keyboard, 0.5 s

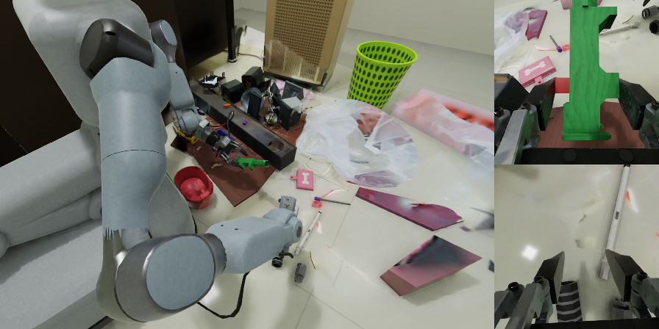R 153 800 407, 24 88 41, 94 -11 -31, 45. L -10 749 702, 81 39 -44, -55 25 -80, 57. Camera 893, 0 74 68, 100 0 0

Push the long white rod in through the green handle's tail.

R> d9 f23 s24 i1 e8 j2 L> x40
